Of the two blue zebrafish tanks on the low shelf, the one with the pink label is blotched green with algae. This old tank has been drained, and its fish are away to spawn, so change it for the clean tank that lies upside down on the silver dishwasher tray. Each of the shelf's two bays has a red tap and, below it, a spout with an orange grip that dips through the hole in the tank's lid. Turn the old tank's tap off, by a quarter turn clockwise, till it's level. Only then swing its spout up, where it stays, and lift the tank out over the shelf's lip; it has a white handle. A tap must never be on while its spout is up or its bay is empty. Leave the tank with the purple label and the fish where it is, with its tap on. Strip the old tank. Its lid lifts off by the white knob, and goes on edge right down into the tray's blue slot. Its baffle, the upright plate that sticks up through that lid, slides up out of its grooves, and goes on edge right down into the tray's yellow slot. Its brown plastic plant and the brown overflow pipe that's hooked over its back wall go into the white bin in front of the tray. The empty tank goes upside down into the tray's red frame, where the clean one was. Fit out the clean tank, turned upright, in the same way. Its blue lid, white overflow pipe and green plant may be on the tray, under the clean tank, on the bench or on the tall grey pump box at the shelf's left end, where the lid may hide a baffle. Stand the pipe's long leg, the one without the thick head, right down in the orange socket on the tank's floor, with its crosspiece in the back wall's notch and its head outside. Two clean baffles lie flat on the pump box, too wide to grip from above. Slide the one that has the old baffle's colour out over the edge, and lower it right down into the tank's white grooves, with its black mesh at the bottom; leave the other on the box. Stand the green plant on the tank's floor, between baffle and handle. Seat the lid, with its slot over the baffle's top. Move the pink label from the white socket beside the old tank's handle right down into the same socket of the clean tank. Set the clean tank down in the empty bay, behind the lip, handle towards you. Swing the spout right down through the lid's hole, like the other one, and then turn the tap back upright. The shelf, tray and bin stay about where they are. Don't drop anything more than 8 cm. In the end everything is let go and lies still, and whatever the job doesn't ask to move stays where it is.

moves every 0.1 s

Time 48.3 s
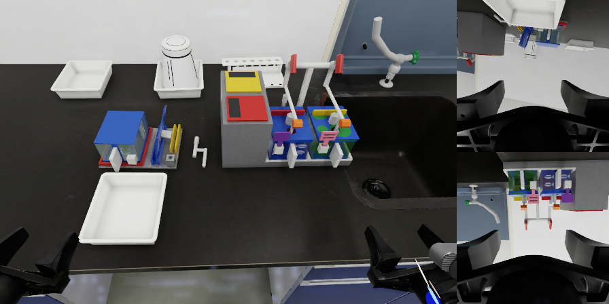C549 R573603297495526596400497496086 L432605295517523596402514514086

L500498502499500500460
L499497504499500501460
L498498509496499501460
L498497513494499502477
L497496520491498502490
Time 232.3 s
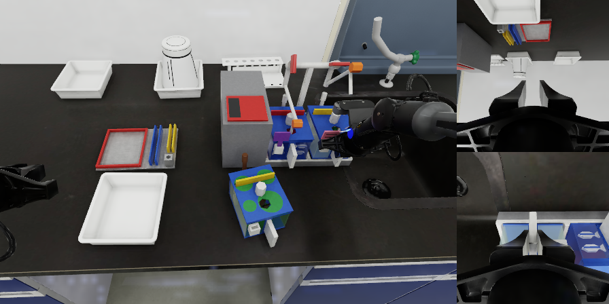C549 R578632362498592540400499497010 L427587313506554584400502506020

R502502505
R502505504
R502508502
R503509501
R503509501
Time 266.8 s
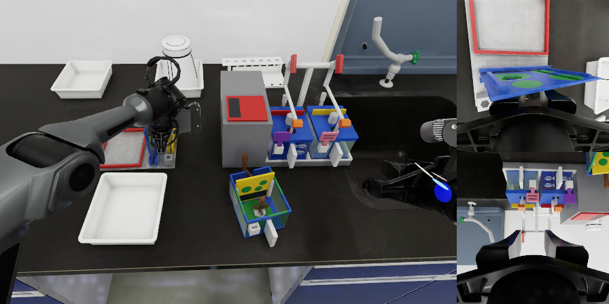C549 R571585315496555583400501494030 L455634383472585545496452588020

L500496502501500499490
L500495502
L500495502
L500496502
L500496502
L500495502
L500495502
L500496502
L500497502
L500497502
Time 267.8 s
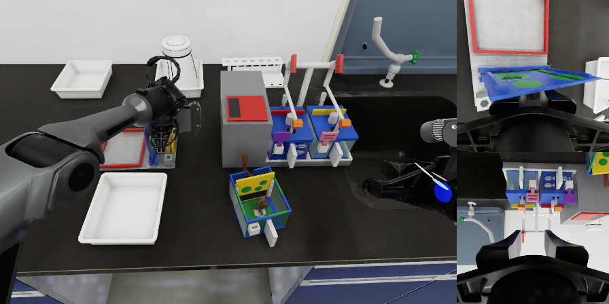C549 R571585315496555583400501494030 L456634383472584546496451587020

L500498501
hold
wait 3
L500506500
L501511500500500499490
L500513500
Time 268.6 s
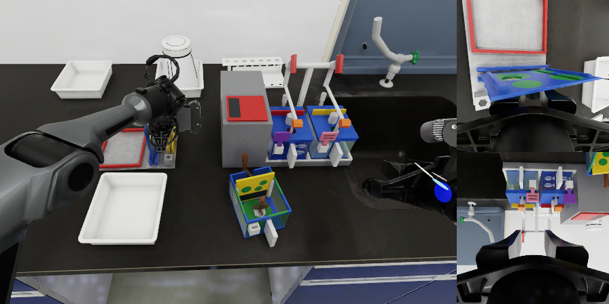C549 R571585315496555583400501494030 L456633384473584546495451587020

L499516500
L498517499
L498517499
L499515499499500498490
L499512500500500495490
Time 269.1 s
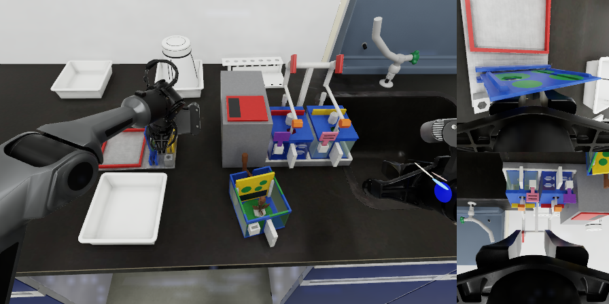C549 R571585315496555583400501494030 L456636384475585547494450587020

L498513499500500493490
L497514499500500491490
L497511499500500491490
L497509499500500492490
L498506498499500495490
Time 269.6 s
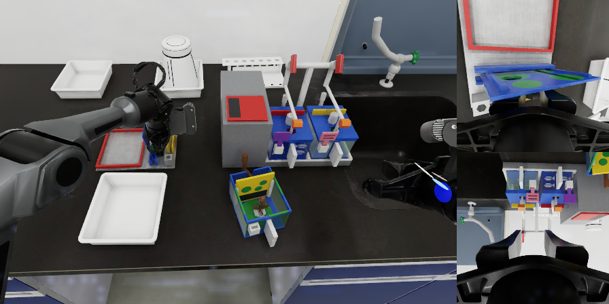C549 R571585315496555583400501494030 L455638384484586548489451586020

L499504497
L499504497
L499504497
L499505498
L499505498
L499505498
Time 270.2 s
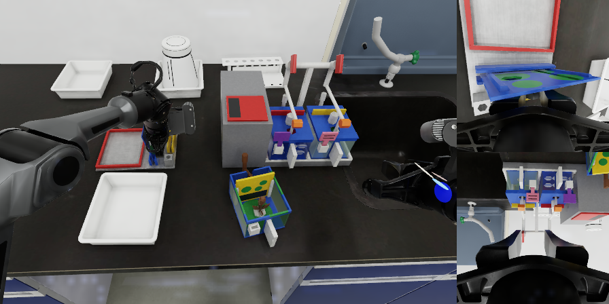C549 R571585315496555583400501494030 L455638384485587547489451586020

L499504498
L500503499
L500503499
L500503499
L499503499
L500503499
L500502499
L500502499
L500503499
L500502499
L500502499
L500502499
L500502499
L500502499
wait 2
L500499501501500501517
L500496502502500501517
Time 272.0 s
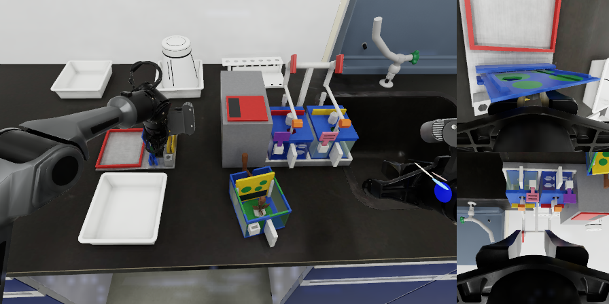C549 R571585315496555583400501494030 L454639384485587547488451587028

L500494504502500501514
L502488507504502501500
L503484500502502502500
L504480492501502502500
L508471485500502501500
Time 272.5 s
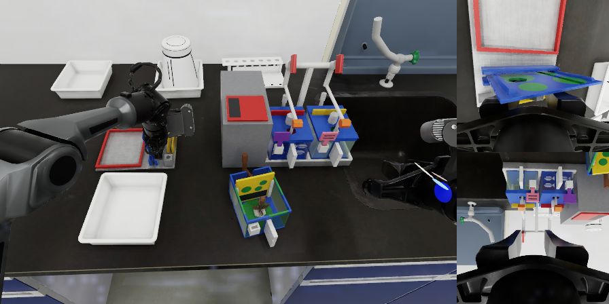C549 R571585315496555583400501494030 L454638381484588545487453587036

L513464481
L533463474498503492500
L552465466496503483500
L573469459494504473500
L585472456493504468500
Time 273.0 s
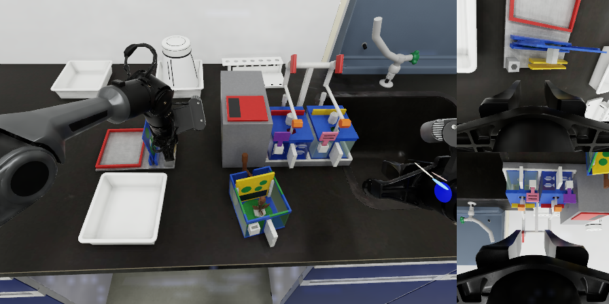C549 R571585315496555583400501494030 L468627368501592539479462590036

L591475454491504465500
L593476453490504464500
L593478453490504465500
L593480453489505466500
L587493457491505470500
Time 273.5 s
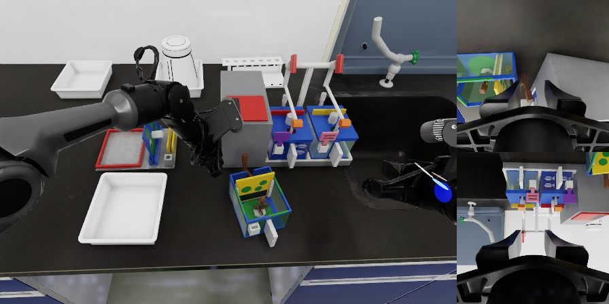C549 R571585315496555583400501494030 L501622348541589521470491595036

L581505462492506474500
L560510474496505482500
L544512483499504488500
L526501494502503492500
L516489502503501494500
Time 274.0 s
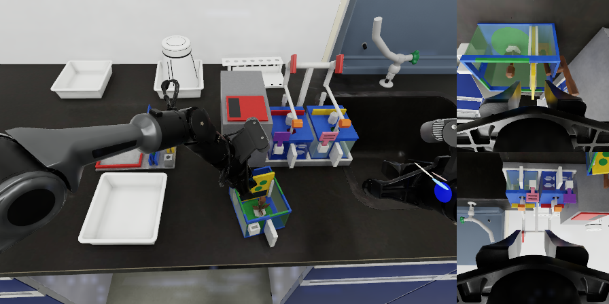C549 R571585315496555583400501494030 L517628339556582513474502597036

L512486503503501495500
L511487503502500495500
L511487503502500495500
L511487503502500495500
L511487503502500495500
L511487503502500495500
L510488503502500496500
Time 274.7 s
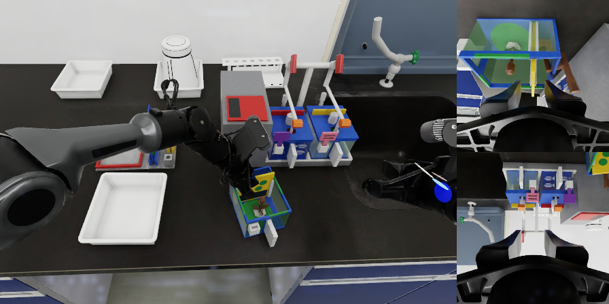C549 R571585315496555583400501494030 L518627339557581514474502596036

L507491502502500497500
L505494500
L503497499
L502498499
hold
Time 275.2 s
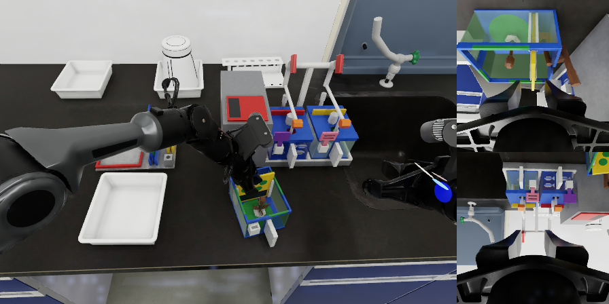C549 R571585315496555583400501494030 L520625339559579515474501596036

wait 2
L505505502501500500494
L510511504501500500494
L514517505
L515523504
L513523503
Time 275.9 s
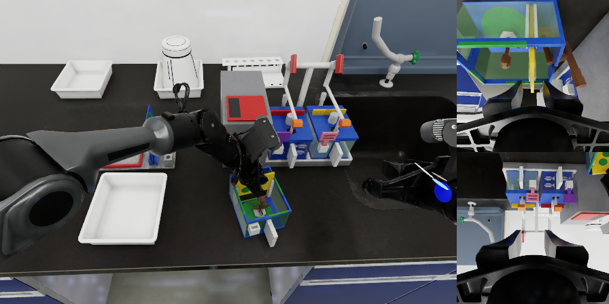C549 R571585315496555583400501494030 L524628341560579516474500597031

L511521503
L505513502
L499506500
L498503500
L498503500
